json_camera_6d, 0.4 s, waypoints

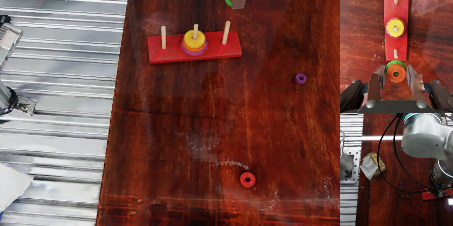R 110 -199 570, -1 45 89, -10 -89 45, 35. Camera 557, 1 -45 -89
{"arm": {"position": [0.110, -0.199, 0.570], "rotation": [-0.995, 0.088, -0.052, -0.102, -0.887, 0.451], "gripper": 0.035}}

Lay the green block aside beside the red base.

{"arm": {"position": [0.130, -0.207, 0.559], "rotation": [-0.994, 0.090, -0.053, -0.105, -0.887, 0.450], "gripper": 0.000}}
